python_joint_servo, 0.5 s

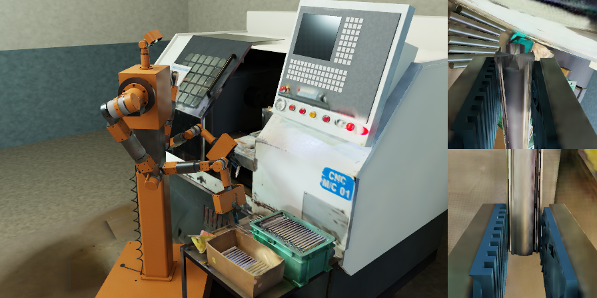R joints 112 -110 -78 -83 -31 88 31, 449 -248 62, 21 -16 -96, -65 -76 -1, 13. L joints -79 -103 147 -115 36 64 -121, 441 14 239, 74 -39 -55, 57 -6 82, 12. Camera 571 -1833 1004, -10 93 -34, 99 11 0
right.servo_j([1.947, -1.916, -1.359, -1.457, -0.536, 1.530, 0.538])
right.gripper.move(0.013)
left.servo_j([-1.382, -1.804, 2.568, -2.004, 0.634, 1.122, -2.114])
left.gripper.move(0.012)

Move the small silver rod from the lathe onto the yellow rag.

right.servo_j([1.941, -1.920, -1.337, -1.329, -0.563, 1.421, 0.666])
right.gripper.move(0.026)
left.servo_j([-1.365, -1.826, 2.553, -2.005, 0.640, 1.113, -2.090])
left.gripper.move(0.000)
